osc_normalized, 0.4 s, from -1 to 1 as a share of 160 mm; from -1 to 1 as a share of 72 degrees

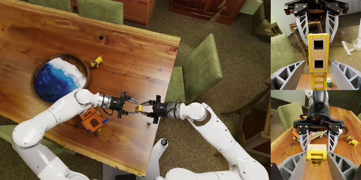R 383 -75 306, 25 86 -44, 96 -18 21, 31. L 398 -50 270, -11 -93 -34, -96 19 -21, 43. Camera 55 -39 1285, 41 -1 -91, -4 -100 -1

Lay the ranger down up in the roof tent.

[-0.016, -0.044, 0.019, -0.003, 0.009, -0.006, 0.55, 0.022, 0.170, 0.046, 0.026, -0.040, -0.011, -0.09]
